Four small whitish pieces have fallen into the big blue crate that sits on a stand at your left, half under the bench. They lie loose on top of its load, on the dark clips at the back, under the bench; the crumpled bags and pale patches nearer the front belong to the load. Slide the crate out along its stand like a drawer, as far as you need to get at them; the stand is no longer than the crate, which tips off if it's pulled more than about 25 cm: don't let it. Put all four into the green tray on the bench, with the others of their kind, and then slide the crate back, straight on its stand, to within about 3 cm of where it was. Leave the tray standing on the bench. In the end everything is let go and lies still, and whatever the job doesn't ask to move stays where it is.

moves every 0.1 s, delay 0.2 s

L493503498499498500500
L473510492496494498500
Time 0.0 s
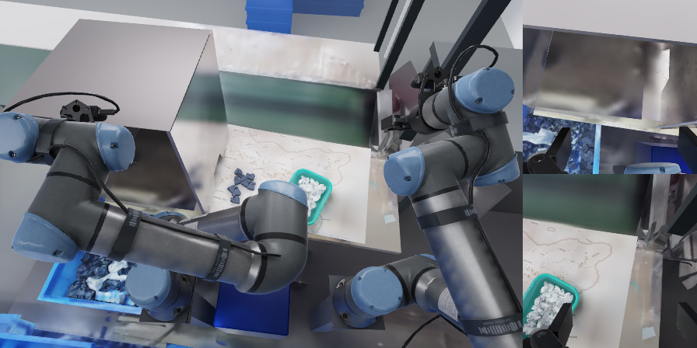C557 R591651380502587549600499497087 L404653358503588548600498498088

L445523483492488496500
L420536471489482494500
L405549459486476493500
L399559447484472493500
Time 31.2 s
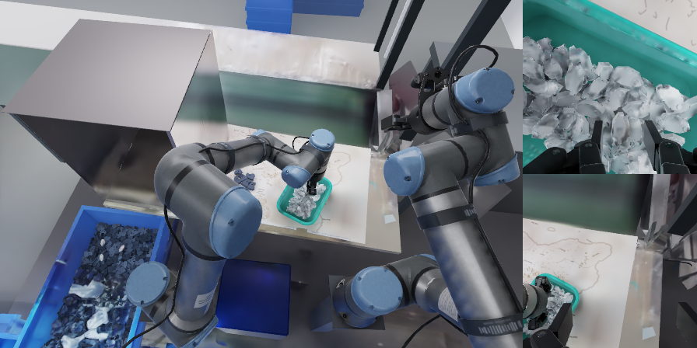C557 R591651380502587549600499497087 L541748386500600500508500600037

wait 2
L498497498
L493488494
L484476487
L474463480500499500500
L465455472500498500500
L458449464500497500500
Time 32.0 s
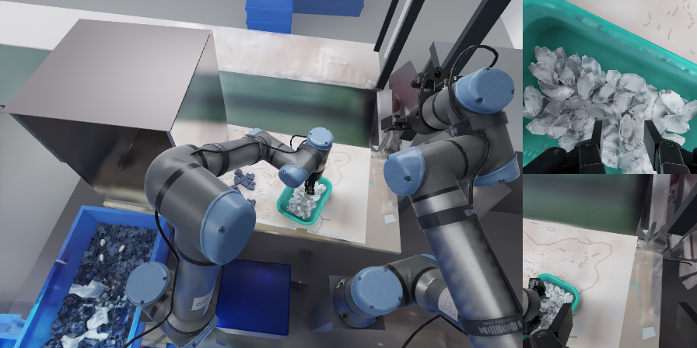C557 R591651380502587549600499497087 L537742383500600500508500600037

L451448455
L445449448500497500500
L440454441500497500500
L438462436500496500500
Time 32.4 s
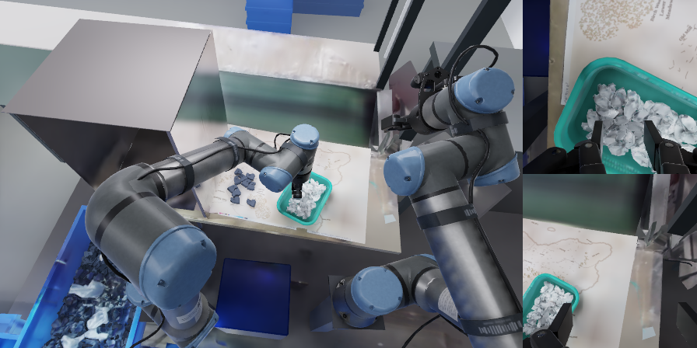C557 R591651380502587549600499497087 L524727372500600500505500600037

L437471433500497500500
L438481432500497500500
L440491432500497500500
L445500434500497500500
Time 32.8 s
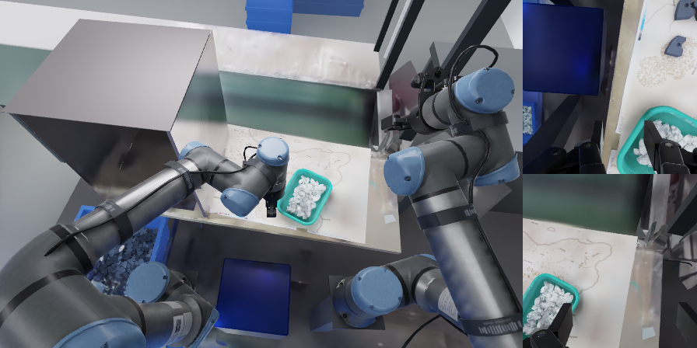C557 R591651380502587549600499497087 L499711346500600500501500600037

L450509438500497500500
L457515444
L463519452500497500500
L470520460
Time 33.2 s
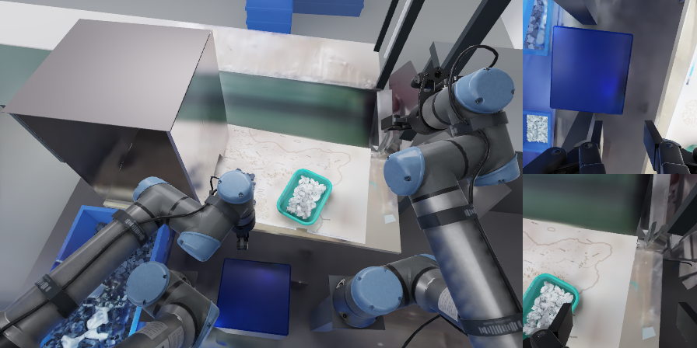C557 R591651380502587549600499497087 L480711323500600500498500600037

L476519469
L484516477
L490510487
L496504494
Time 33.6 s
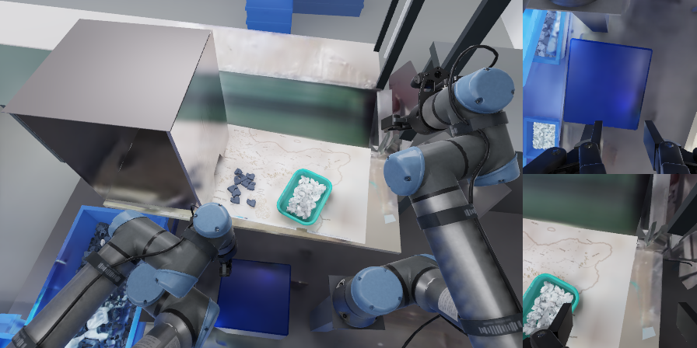C557 R591651380502587549600499497087 L470718309500600500495500600037

L499501499
hold
hold
hold
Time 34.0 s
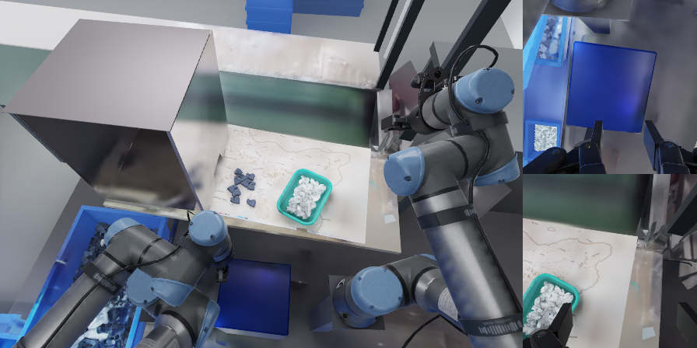C557 R591651380502587549600499497087 L468720306500600500495500600037

L499500501500498500500
L498500506500495500500
L495500513500492500500
L492501519500488500500
L489500525500485500500
L485500530500481500500
L480499534500478500500
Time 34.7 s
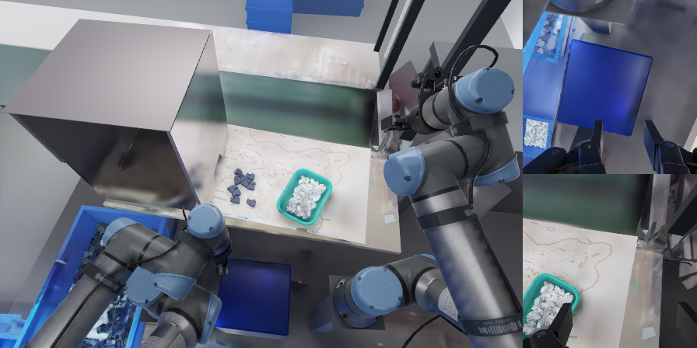C557 R591651380502587549600499497087 L466720310500600500487500599037

L475499537500475500500
L470499538500473500500
L464499537500472500500
L459499536500470500500
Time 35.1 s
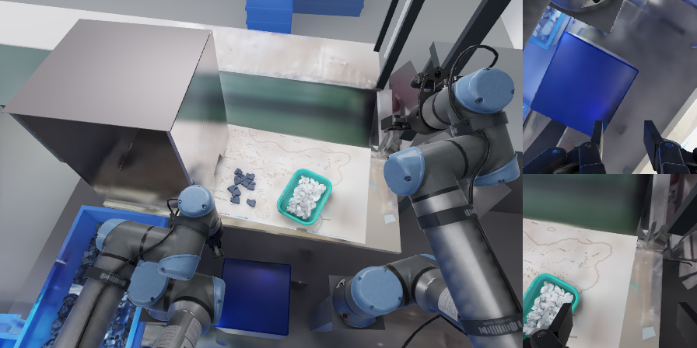C557 R591651380502587549600499497087 L458720323500600500457500590037

L454499532500469500500
L451499528500468500500
L448499523500469500500
L447499518500469500500
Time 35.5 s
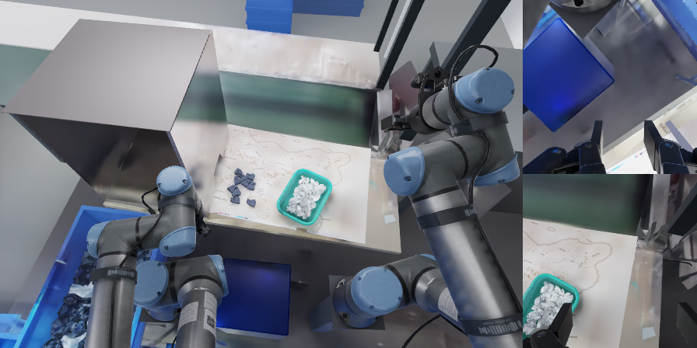C557 R591651380502587549600499497087 L446720334500600500431500572037

L446499512500469500500
L447499507500470500500
L449499502501472501500
L453499498500474501500
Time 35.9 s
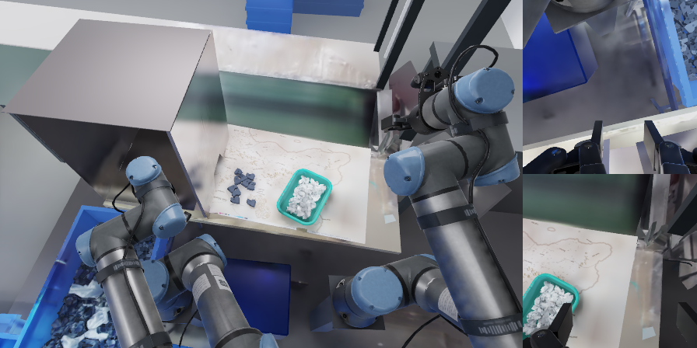C557 R591651380502587549600499497087 L424720341500600500406500535037

L457499495500476501500
L462500492500478500500
L467499491501482500500
L474499492500485500500
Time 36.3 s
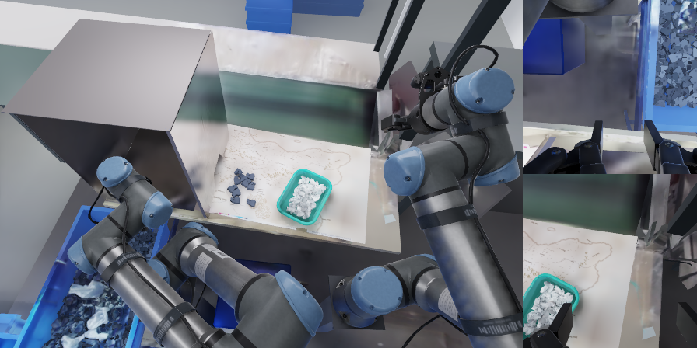C557 R591651380502587549600499497087 L408720341500600500400500503037

L482500493500490500500
L489500496500493500500
L494499498
hold
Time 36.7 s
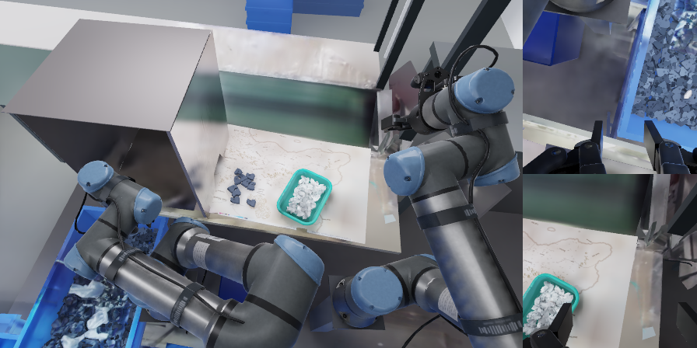C557 R591651380502587549600499497087 L399720338500600500401500486037

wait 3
L499500501
L493501503500502500500
L484503506500503500500
L475506510500505500500
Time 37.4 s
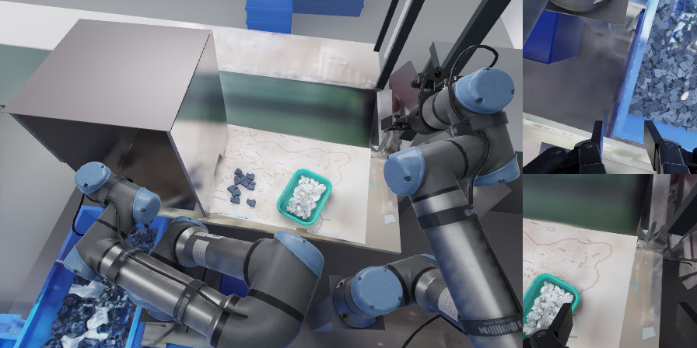C557 R591651380502587549600499497087 L398720338500600500401500484037

L467509513500505500500
L461513515500507500500
L455517516500508500500
L451523517500509500500
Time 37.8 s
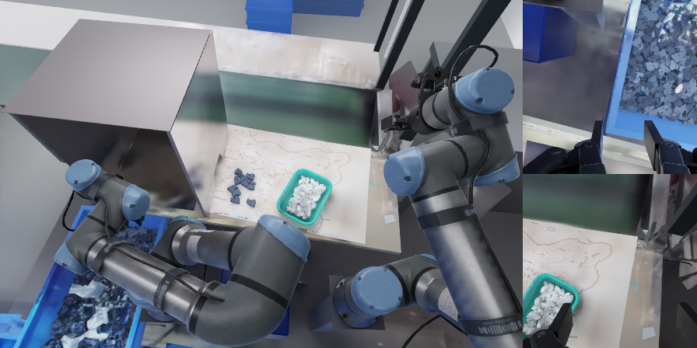C557 R591651380502587549600499497087 L389723341500600500401500490037

L448530517500509500500
L447537516500510500500
L447543514500511500500
L449549512500511500500
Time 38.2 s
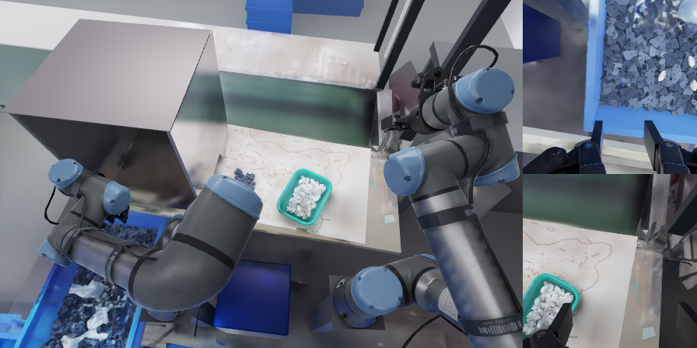C557 R591651380502587549600499497087 L371732347500600500400500501037

L452555510500511500500
L457561507500511500500
L462564505500512500500
L469566501500511500500
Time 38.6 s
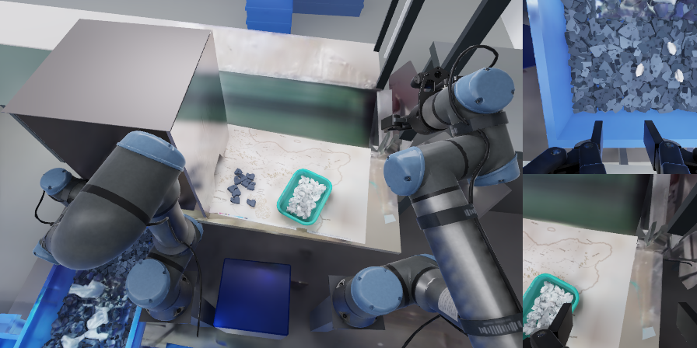C557 R591651380502587549600499497087 L353750351500600500401500514037

L475565499500511500500
L482564497500510500500
L488561496500510500500
L494556494500509500500
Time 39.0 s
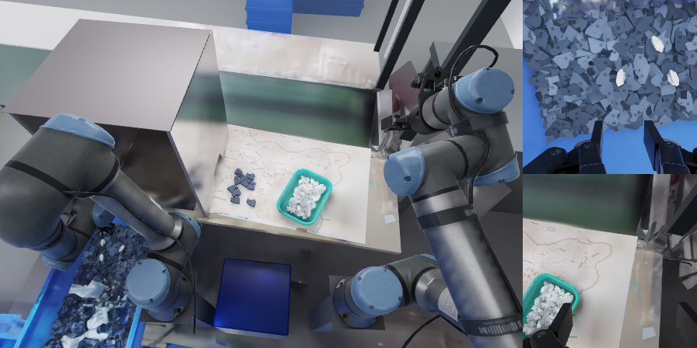C557 R591651380502587549600499497087 L342774351500600500404500528037

L497550493500508500500
L500543494500506501500
L501535495500505501500
L502525496500504500500
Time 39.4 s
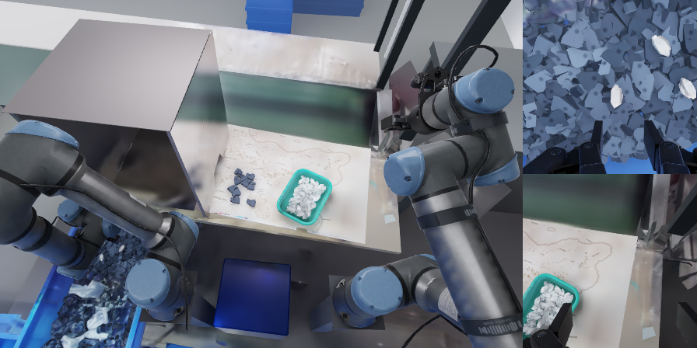C557 R591651380502587549600499497087 L340793349500600500408500538037

L502515496
L500506499
hold
hold
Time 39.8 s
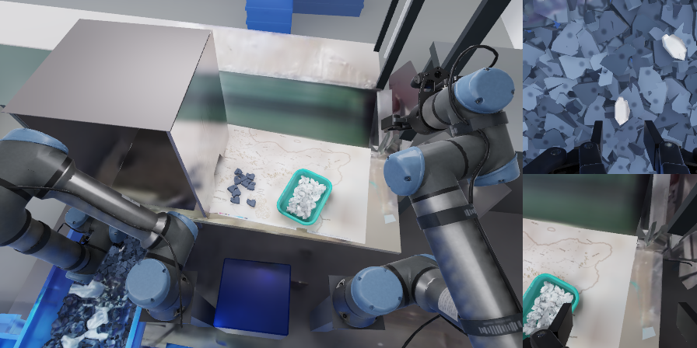C557 R591651380502587549600499497087 L341802348500600500409500542037

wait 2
L499506500
L499512499500499501500
L499516498
L499514498
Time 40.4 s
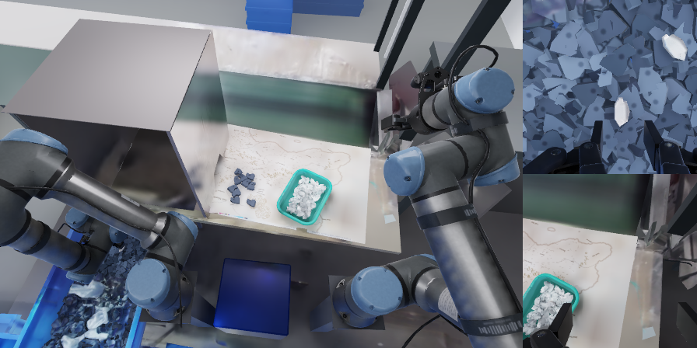C557 R591651380502587549600499497087 L340803348500600500409500542037

L499512498500499500500
L499511498
L499511498
L499509499
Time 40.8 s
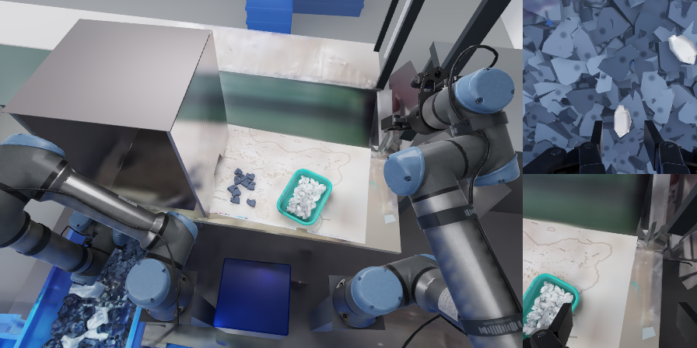C557 R591651380502587549600499497087 L340808348499600500409499541037

L500508500
L500506500
L500505500
L500503500500499500463
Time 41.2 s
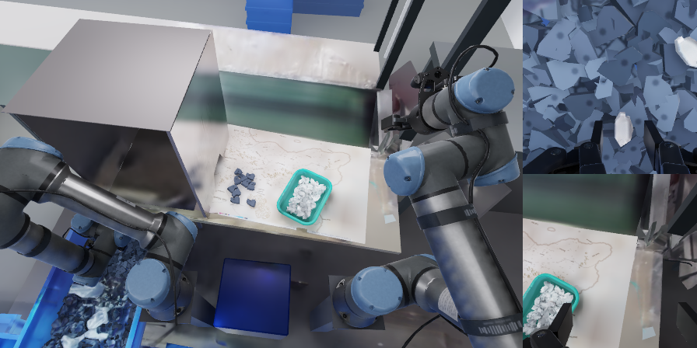C557 R591651380502587549600499497087 L340811347499600500409499541037

L500501500500499500463
L500501500500499500465
L500500500500500500481
L500500500500500500485
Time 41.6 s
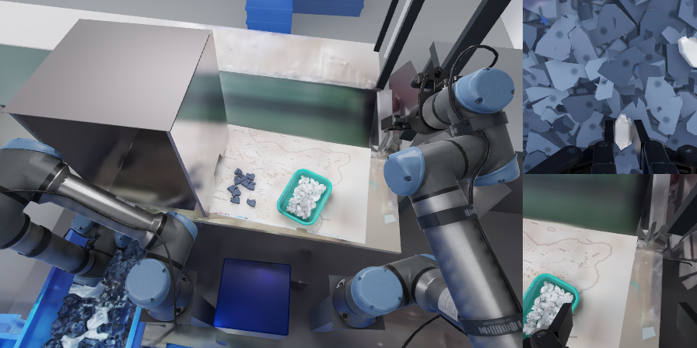C557 R591651380502587549600499497087 L340812347500600500408499540017

L500500500500500500485
L500500500500500500485
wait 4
L500494500
L500488500
L500483500
L500485500
L500491500
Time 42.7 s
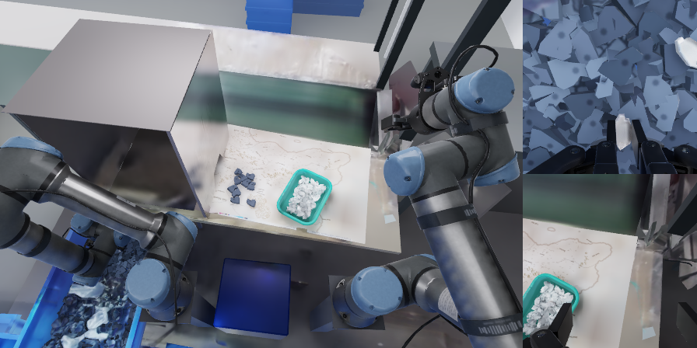C557 R591651380502587549600499497087 L340810347500600500408500540015

L500496500
hold
hold
L500497500
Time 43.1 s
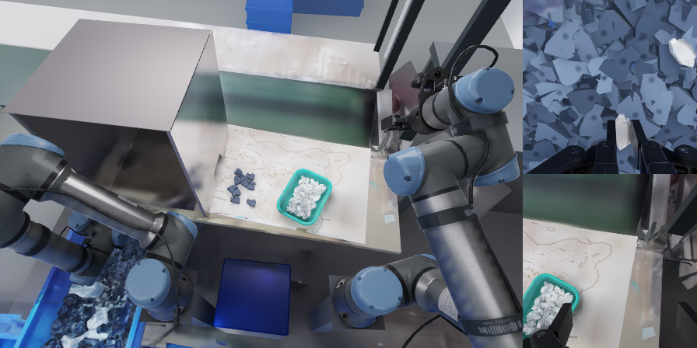C557 R591651380502587549600499497087 L340807347500600500408499540015

L499492501
L497484503500498500490
L496475505500496500490
L496466506500495500490
L497459507500494500490
L499452507500493500490
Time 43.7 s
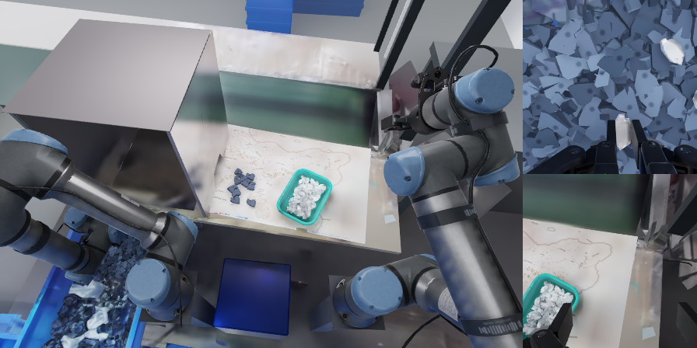C557 R591651380502587549600499497087 L339801348500600500407500537015

L502446507500492500490
L507441506500492500490
L512438505500491501490
L518436503500491501490
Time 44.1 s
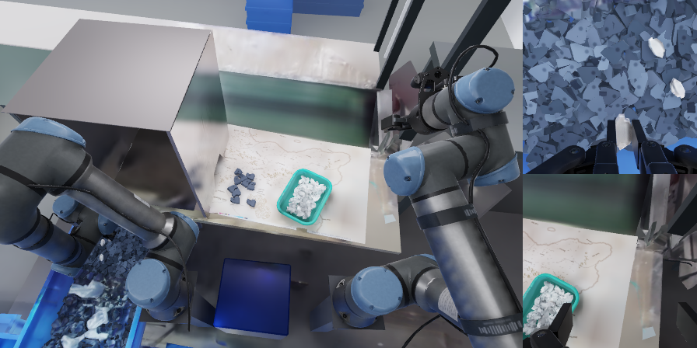C557 R591651380502587549600499497087 L339783351500600500404500529015

L524434501500490500490
L530435498500490500490
L536437496500490500490
L542441494500490501490
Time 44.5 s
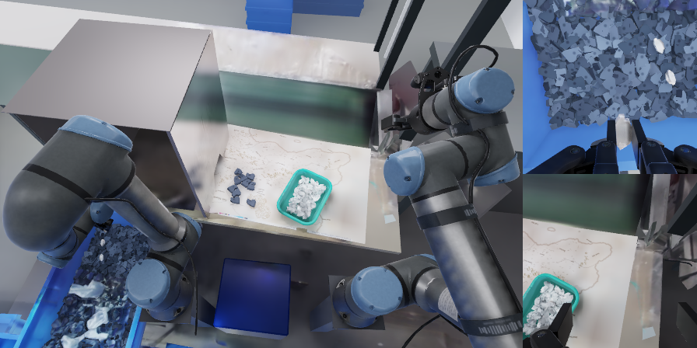C557 R591651380502587549600499497087 L345763352500600500402500520015

L546445491500490500490
L549451488500490500490
L550457486500491500490
L551463485500491500490
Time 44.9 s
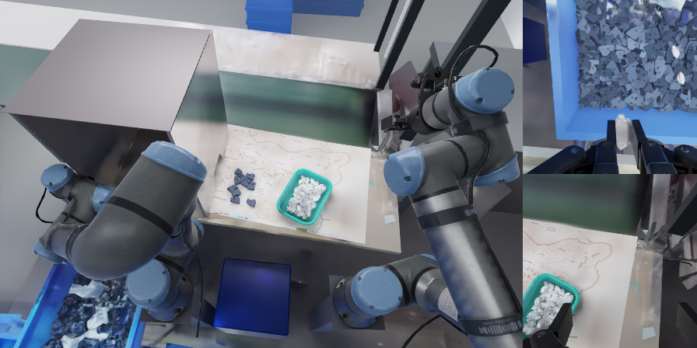C557 R591651380502587549600499497087 L359741350500600500400500507015

L551469484500491500490
L548475484500492500490
L545481484500493500490
L540486485500494500490
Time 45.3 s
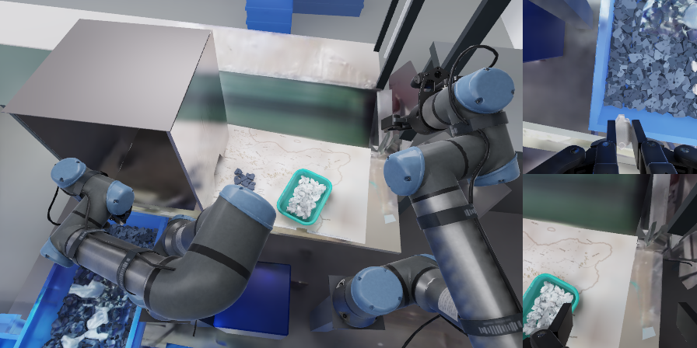C557 R591651380502587549600499497087 L377727345500600500400500495015

L535490486500494500490
L528494489500495500490
L521496492500497500490
L513498495
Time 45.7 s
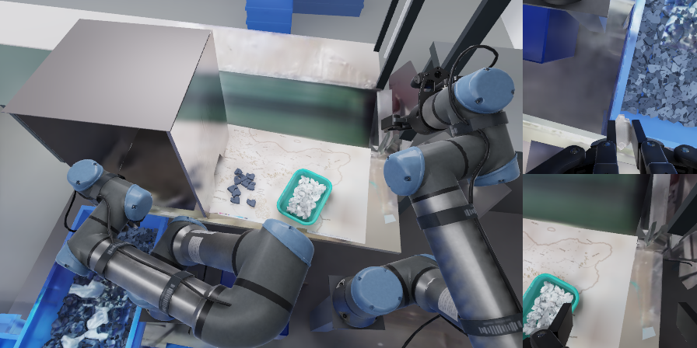C557 R591651380502587549600499497087 L394721339500600500401500486015

L506499498
hold
hold
hold
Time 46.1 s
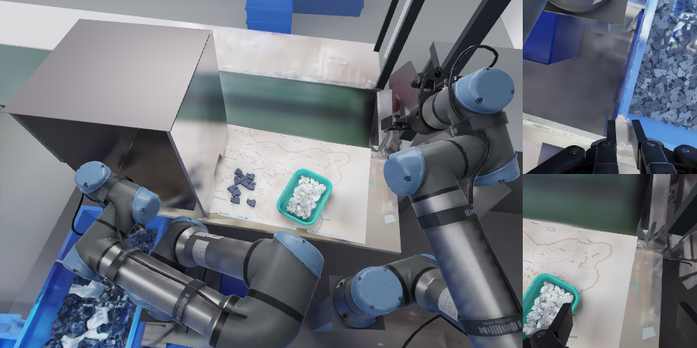C557 R591651380502587549600499497087 L398720338500600500401500485015

hold
L501501500
L506501502500503500490
L512500505500507500490
L520500507500512500490
L526499508500515500490
L532499509500518500490
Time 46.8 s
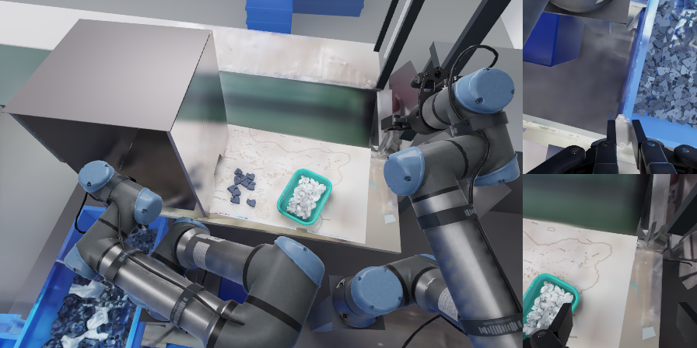C557 R591651380502587549600499497087 L401720339500600500401500490015

L537499508500521500490
L542499506500524500490
L546499502500527500490
L550499498501528500490
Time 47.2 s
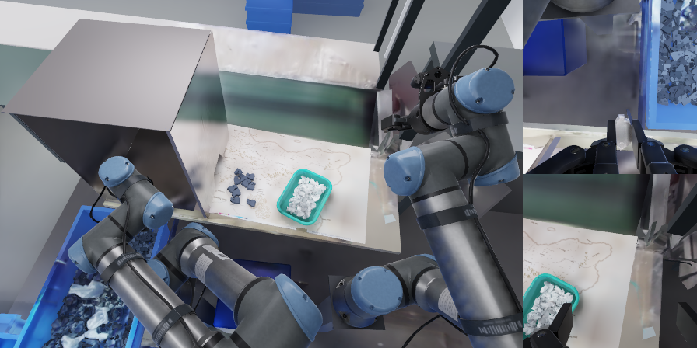C557 R591651380502587549600499497087 L413720341500600500401500513015

L552499493501529500490
L553499488501530500490
L552500483500531501490
L550500478500531501490
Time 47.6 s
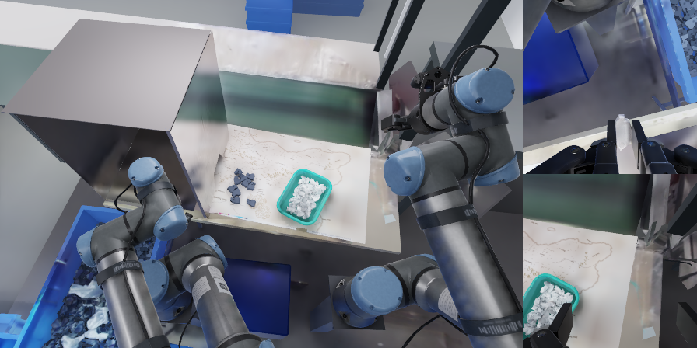C557 R591651380502587549600499497087 L431720340500600501412500547015

L547500473500531501490
L544500469500531500490
L540500466500529500490
L535500465500528500490
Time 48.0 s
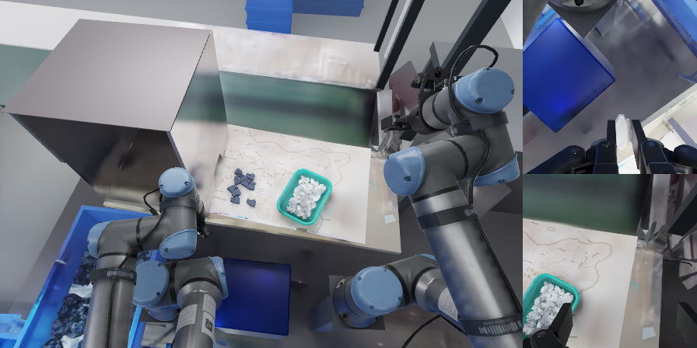C557 R591651380502587549600499497087 L449720332500600501436499577015

L530500464500526500490
L524500466500524500490
L519500468500521500490
L515500472500518500490
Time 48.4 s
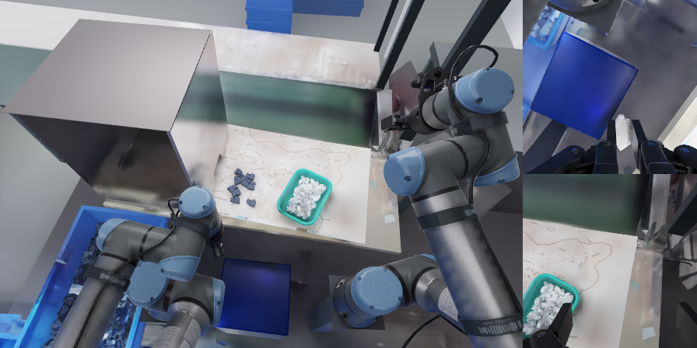C557 R591651380502587549600499497087 L461720320500600501466499594015

L511500476500515500490
L507500482500511500490
L504500489500506500490
L502500495
